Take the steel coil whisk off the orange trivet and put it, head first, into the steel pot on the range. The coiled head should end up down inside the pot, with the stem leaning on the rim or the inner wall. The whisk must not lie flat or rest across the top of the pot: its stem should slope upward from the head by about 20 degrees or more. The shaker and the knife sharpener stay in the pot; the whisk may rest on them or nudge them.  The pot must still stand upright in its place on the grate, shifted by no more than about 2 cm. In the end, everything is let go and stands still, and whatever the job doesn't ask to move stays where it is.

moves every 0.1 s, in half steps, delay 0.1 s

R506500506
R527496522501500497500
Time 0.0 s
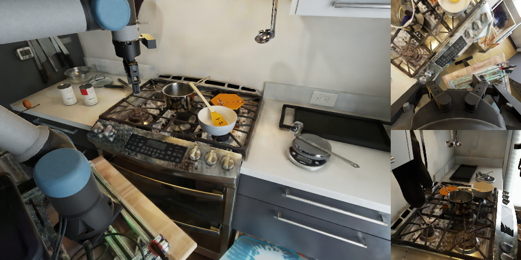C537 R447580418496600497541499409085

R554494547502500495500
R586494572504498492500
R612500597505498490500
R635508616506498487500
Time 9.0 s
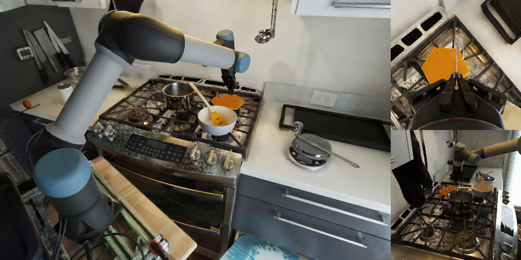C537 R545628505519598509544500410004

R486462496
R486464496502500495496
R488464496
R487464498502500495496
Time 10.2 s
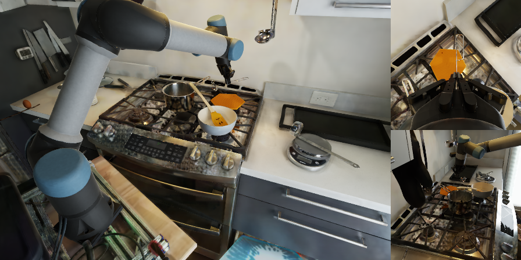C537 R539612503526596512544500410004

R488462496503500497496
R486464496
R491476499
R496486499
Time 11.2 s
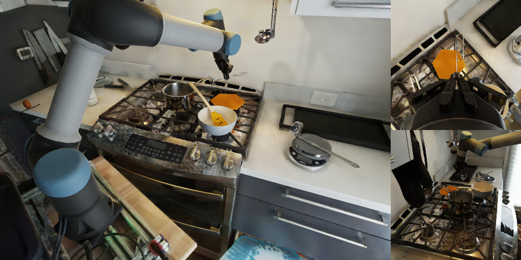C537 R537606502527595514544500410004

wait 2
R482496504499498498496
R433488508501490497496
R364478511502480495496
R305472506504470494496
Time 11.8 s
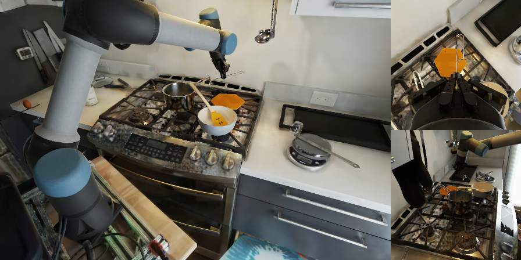C537 R530605503527595515547500412004

R270472495504464494496
R264478478504460494496
R280486464504462494496
R321492460502470495496
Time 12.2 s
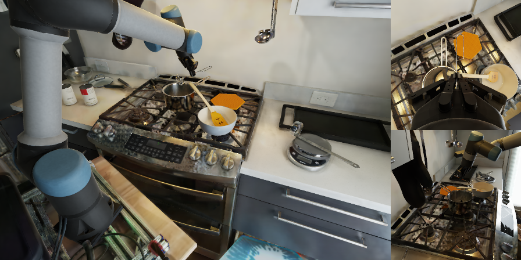C537 R486600500526593524568500426004

R383498468503480497496
R446500485502492499496
R488500496
hold
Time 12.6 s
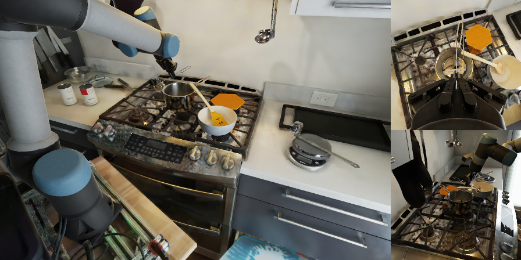C537 R471600496525593528573500432004

hold
hold
R506504511507500495496
R510510522514502491496
R514516529519502487496
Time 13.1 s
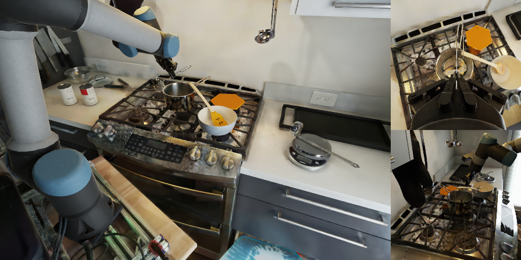C537 R472600497528591531573501432004

R510516524515502488496
R510516522515502488496
R510518524516504490496
R514520527519504489496
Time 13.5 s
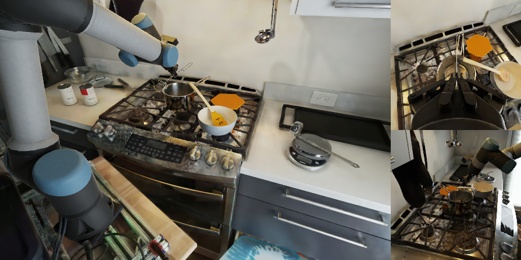C537 R474601501534585539572503431004

R510518524514502491496
R510520522513502489496
R510524522514502491496
R513526525518504490496
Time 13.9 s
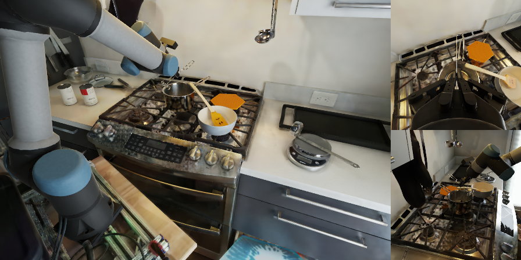C537 R476604507541577548571505430004

R510524522516504490496
R509526520514504491496
R510530518514502491496
R511534519514502491496
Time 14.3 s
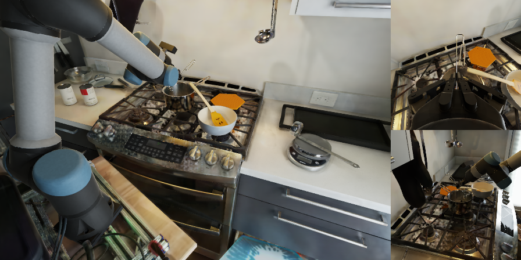C537 R478606510546570554570508429004

R510532518512502492496
R507532514510502492496
R508534512510502492496
R506536513510502492496
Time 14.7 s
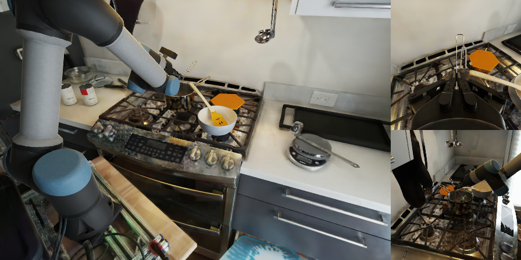C537 R480611513551563559570510429004

R506536511509502495496
R505532509505502496496
R505530507503502497496
R504528505503500497496
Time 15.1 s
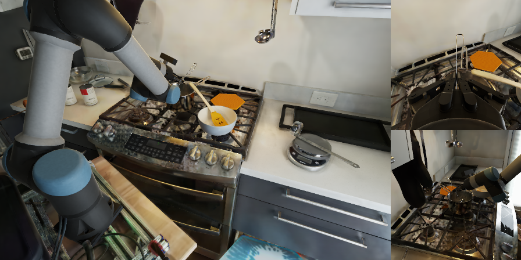C537 R481616515554557561569511429004

R503526503
R503522503504500499496
R503522503
R503520503
